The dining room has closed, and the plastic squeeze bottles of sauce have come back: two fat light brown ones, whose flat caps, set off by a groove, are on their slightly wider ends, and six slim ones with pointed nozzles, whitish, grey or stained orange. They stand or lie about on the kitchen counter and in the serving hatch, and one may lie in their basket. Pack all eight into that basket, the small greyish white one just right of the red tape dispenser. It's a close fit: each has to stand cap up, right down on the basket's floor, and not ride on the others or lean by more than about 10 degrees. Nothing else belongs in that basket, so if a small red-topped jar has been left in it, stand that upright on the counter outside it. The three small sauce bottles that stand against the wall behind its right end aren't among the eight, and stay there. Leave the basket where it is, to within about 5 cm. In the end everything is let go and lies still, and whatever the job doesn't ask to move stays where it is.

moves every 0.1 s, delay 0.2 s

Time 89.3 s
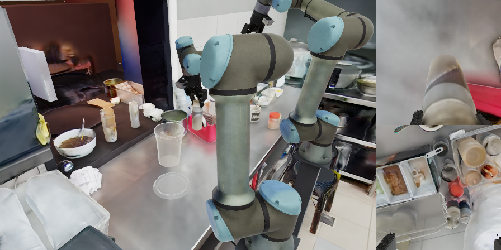C529 R585562614479593530418500443087 L516614528519596521426500568049

L534459559501480501490
L535464562501479500490
L536476565501480500490
L537484567501481499490
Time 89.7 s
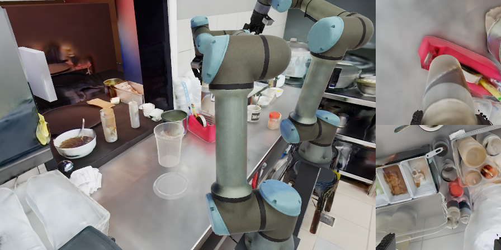C529 R585562614479593530418500443087 L528598549513596525412500547049

L537496566501485500490
L536502564500489499490
L528505549500495500490
L521504536
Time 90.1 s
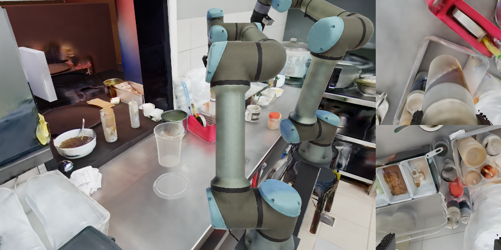C529 R585562614479593530418500443087 L540594571508596528404500530049

L510502517
L504500507
hold
hold
